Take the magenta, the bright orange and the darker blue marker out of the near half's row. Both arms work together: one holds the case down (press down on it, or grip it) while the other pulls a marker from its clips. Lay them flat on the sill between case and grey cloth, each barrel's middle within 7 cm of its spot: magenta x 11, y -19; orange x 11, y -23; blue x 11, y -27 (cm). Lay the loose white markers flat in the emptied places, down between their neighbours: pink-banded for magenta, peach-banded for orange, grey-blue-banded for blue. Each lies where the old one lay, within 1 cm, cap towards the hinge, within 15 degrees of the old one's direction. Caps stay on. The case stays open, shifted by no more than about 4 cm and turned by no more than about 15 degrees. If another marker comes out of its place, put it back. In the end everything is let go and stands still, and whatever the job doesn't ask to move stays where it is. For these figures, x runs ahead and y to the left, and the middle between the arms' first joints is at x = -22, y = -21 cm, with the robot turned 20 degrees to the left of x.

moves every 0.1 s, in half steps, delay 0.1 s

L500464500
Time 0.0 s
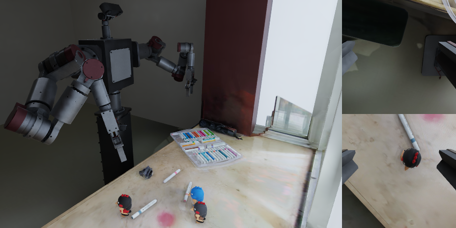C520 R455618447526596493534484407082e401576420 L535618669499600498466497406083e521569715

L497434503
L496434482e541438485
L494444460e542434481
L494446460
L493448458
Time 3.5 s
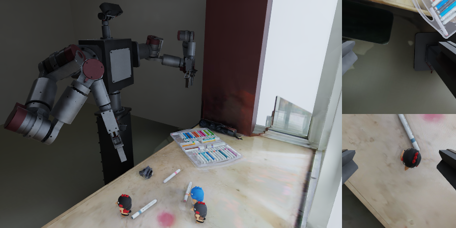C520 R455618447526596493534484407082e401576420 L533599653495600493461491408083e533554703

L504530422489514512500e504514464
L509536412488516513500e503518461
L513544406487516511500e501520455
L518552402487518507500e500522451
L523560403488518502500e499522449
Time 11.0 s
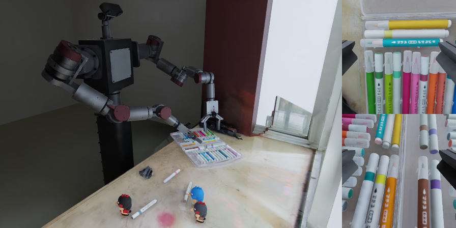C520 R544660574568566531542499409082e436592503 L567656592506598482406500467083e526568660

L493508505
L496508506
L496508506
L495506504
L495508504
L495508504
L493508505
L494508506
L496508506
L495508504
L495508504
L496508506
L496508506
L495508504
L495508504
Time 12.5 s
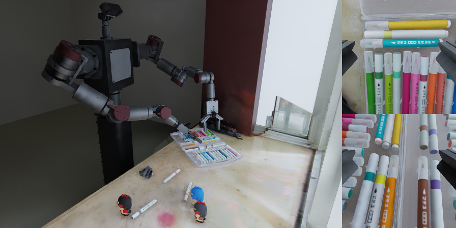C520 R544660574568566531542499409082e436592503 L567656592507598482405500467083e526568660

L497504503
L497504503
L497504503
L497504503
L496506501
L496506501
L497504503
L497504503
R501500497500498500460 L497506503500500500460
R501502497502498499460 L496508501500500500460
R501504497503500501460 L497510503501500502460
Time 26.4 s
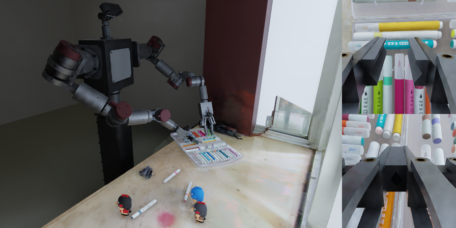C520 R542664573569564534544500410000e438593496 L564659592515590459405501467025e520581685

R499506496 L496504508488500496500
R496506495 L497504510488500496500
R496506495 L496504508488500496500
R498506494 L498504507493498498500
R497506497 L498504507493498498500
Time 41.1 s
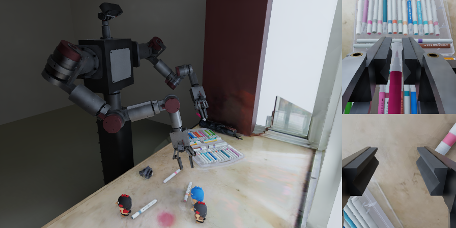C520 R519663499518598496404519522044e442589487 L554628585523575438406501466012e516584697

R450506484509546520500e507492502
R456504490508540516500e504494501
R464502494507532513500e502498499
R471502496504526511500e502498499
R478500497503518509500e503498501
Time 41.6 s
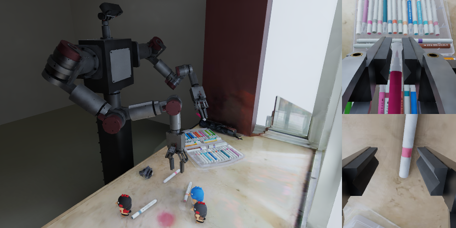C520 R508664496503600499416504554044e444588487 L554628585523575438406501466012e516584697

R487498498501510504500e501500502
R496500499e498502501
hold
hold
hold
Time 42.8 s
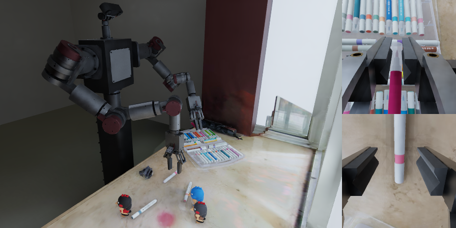C520 R506664496501600499420501560044e444588487 L539646565515579440405494468011e512588680

L371570357503516501490e457508373
L366554363501518496490e451500380
L376536378499518492490e448492391
L394520398499518490490e451488409
L419508423497514492490e459488432
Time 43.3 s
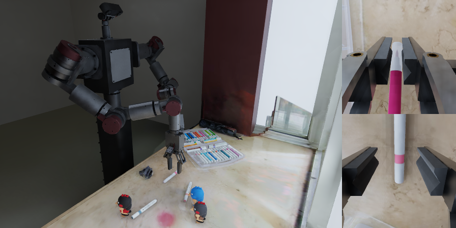C520 R506664496501600499420501560044e444588487 L508661533509579440402498482011e502589653

L450500454498508494490e473492461
L479496482e490496484
L496498495
hold
hold
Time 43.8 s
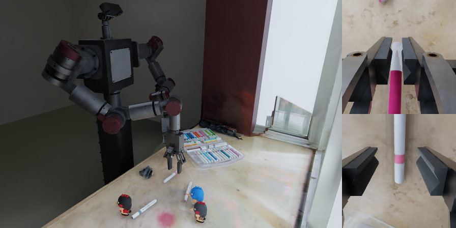C520 R506664496501600499420501560044e444588487 L502661527509579439401500485011e497587646

hold
hold
R500500500500500500485 L500502500
R501502502501500502485 L500504500
R501502504501500502491 L500504500
R503502501 L500504500
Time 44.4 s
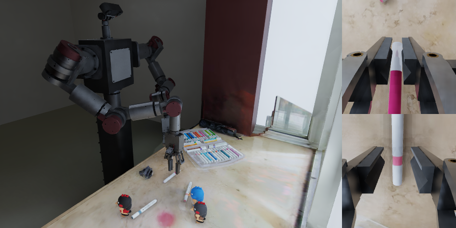C520 R505665496499600500420500560030e444588487 L502661527509579439401500485011e497587646

R501502502 L498504501e516490498
R501502502 L500506500e519488500
R501504502 L506504500
L502504499
R501502502 L500504500
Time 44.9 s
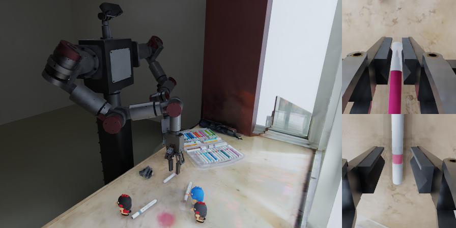C520 R506666496500600500420500559030e444587488 L502662527509579439401500485011e499586645

R501502502 L500504500
R501502502 L500506500e513492500
R501504502 L498506501e515490499
R501504502 L504502501
R501502502 L502504499
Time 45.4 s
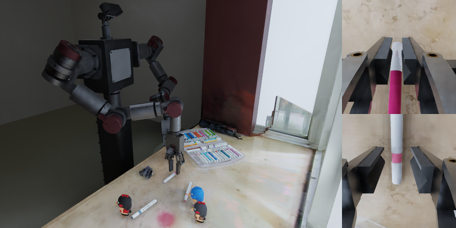C520 R506666497500600500420500560030e444587488 L502664527509579439401500485011e500585645

R501502502 L500504500
R501504502502502499500 L500504500
L500506500
R502502499 L500506500e510492499
R500504500 L498504501e513490500
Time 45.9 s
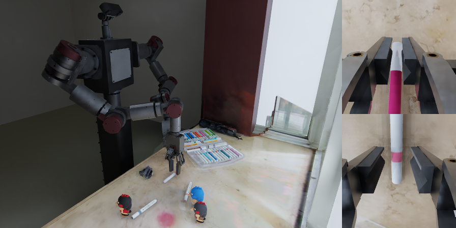C520 R506667497500600500420500560030e444587488 L502665527509579439401500485011e501584645

R500504500 L504502501
R500504500 L502504499
R499504498 L500504500
R500504500 L500504500
R500504500 L500506500
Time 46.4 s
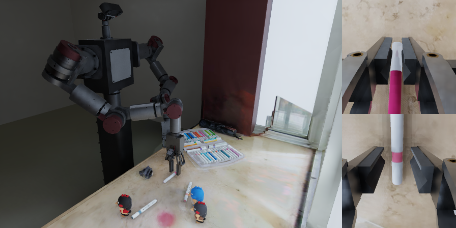C520 R506668497500600500420500560030e444588488 L502666527509579439401500485011e502583644

R500504500
R500504500 Le512492498
R500506500 Le515490499
R500500500 L500500500
R500500500 L500500500
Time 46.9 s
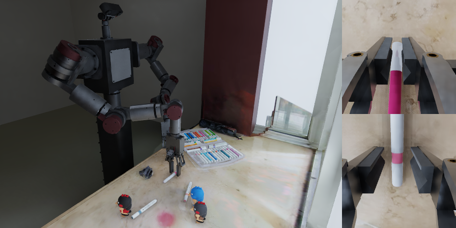C520 R506669497500600500420500560030e444588488 L501666526509578438401500486011e503582643

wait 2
R500502500
R500504500
R500504500
hold
R500504500
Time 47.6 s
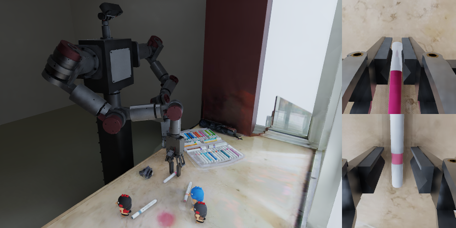C520 R506670497500600500420500560030e444588488 L501666526509578438401500486011e503582643

R500504500
R500504500
R500500500
hold
hold
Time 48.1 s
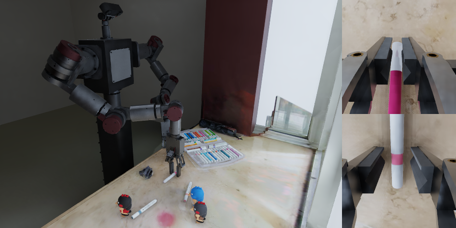C520 R506670497500600500420500560030e444588488 L501666526509578438401500486011e503582643

R498498501
R498496501
hold
hold
hold
R500498500500500500470 L500500500500500500515
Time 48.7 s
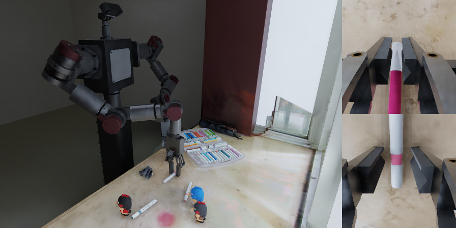C520 R506670497500600500420500560030e444588488 L501666526509578438401500486011e503582643

R500498500500500500470 L500500500500500500515
R500498500500500500483 L500500500500500500511
R499500498500500500489
R500500500500500500489
R500500500500500500489
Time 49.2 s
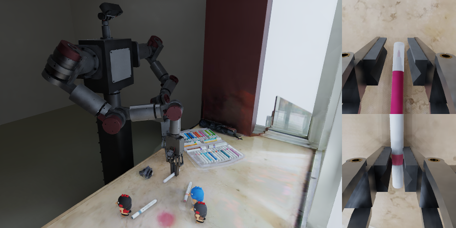C520 R506669497500600501420500560012e444588488 L501666527509578438401500485024e503582643

hold
hold
R500470500 L500470500
R500440500 L500440500
R484428514 L497426516502498499509
R470424530 L494422536504498501509
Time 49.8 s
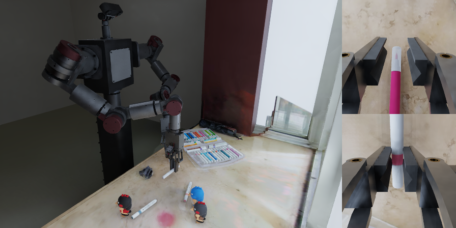C520 R505659498500600501420500561011e444587489 L500657529509579440401500485027e507579645

R465424538 L492420543504498501505e543474519
R463426539 L494422543
R462428537 L494422543504498499500
R462426537 L492422543504496501500
R480458522 L495452523
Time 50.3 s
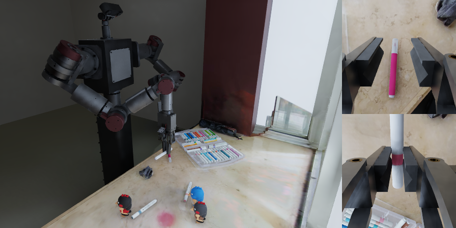C520 R495641507499600501420499561011e444587493 L497638539509581443401500483032e514575648

R498490507 L501488504
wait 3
Re500500500
R500500500500496500490e500500500
R502500499499492498490e500502500
R502502499499490498490e497502499
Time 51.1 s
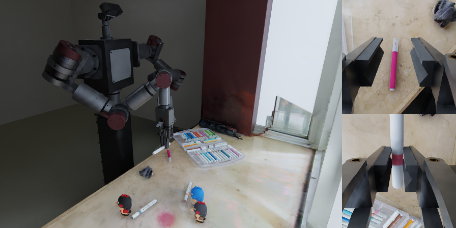C520 R494638509500600501419500559012e444586495 L497634541510581443402500483032e516573648

R502504499499486498490e497502499
R504504499499482498490e496504499
R504504499499480496490e496504499
R504504501499478496490e493506498
R504506501499474496490e495506498
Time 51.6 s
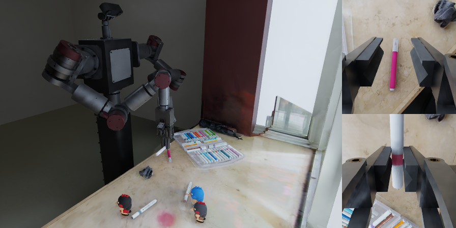C520 R495638509503600500411502545012e443587495 L497634541510581443402500483032e516573648

R504506499499472496490e493506498
R504508499497470497490e493508498
R506508500496468495490e491508499
R506506500496464495490e491508499
R504508501496462495490e490508497
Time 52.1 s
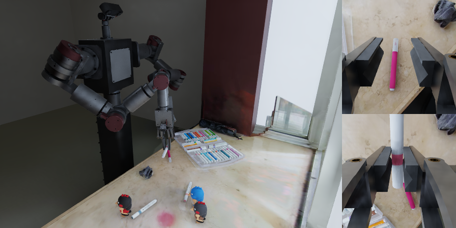C520 R497640509507600499401508512012e441589495 L497634541510581443402500483032e516573648

R506508500496460495490e489510498
R506508500494458496490e489510498
R505506502494458494490e489510498
R505506502494456494490e486512496
R505508502494454494490e486510496
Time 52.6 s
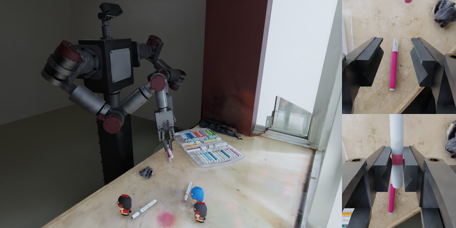C520 R498642509514599498406512470012e438591494 L497634541510581443402500483032e516573648

R506508504492454494490e486510496
R506508504492452494490e489510498
R506506504492450494490e486510496
R504506505490450495490e486510496
R505506507489448493490e486510496
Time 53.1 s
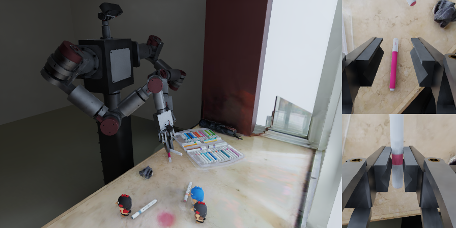C520 R500643510520598498428513432012e435594493 L497634541510581443402500483032e516573648

R505506507489448493490e484512497
R503506508487450494490e484510497
R503506508487448494490e484510497
R503504509487446494490e484510497
R501504510485448495490e486510496
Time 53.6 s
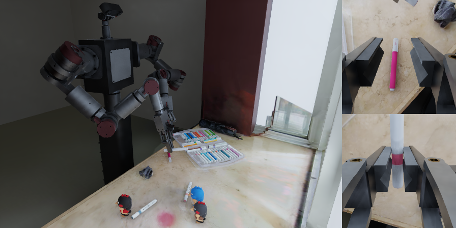C520 R502644513527596498473506404012e431596493 L497634541510581443402500483032e516573648

R501504510485450495490e484510497
R502504512485450495490e484510497
R500504513485448493490e484510497
R500502513485448493490e482510496
R498502513483450495490e484508497
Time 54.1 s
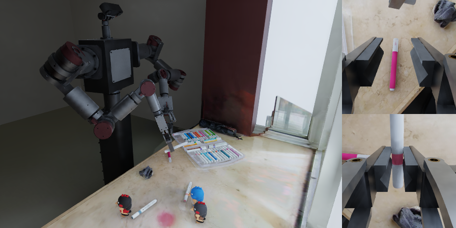C520 R502645516534594499524491403012e427599492 L497634541510581443402500483032e516573648

R498502513483452493490e484508497
R499502515485454493490e482508498
R496502514485454495490e484508497
R496500514483454493490e486506496
R497500516483456493490e486506496
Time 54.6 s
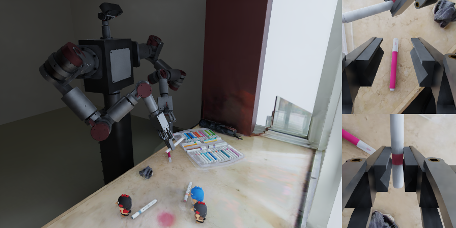C520 R502645520540592502564474428012e423601491 L497634541510581443402500482032e516573648

R497502516485458495490e487506498
R496500514485460495490e484506497
R496500514485462493490e486506496
R496500514487464492490e486506496
R494500513485466495490e487504498
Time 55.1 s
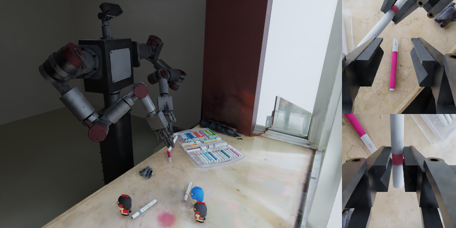C520 R502645524545589504584460463012e420602491 L497634541510581443402500482032e516573648

R494500513486468496490e491504499
R496498514488470496490e491504499
R496498512489472493490e489504498
R496498512490474495490e489504498
R495500510490478497490e491502499
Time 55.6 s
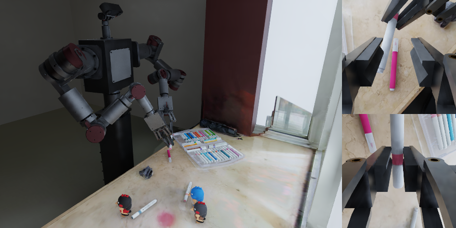C520 R501644527547588507588453495012e417604490 L497634541510581443402500482032e516573648

R497500510492480496490e493502498
R496500508492482496490e492502496
R496500508495486498490e493502498
R498500505495490498490e496502499
R499500503497494499490e496502499
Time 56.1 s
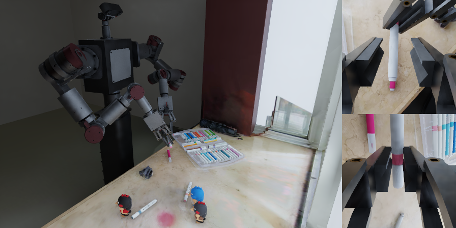C520 R500644529549587509586450514012e416604490 L497634541510581443402500482032e516573648

R499500503497496499490e497500499
Re497500499
hold
hold
hold
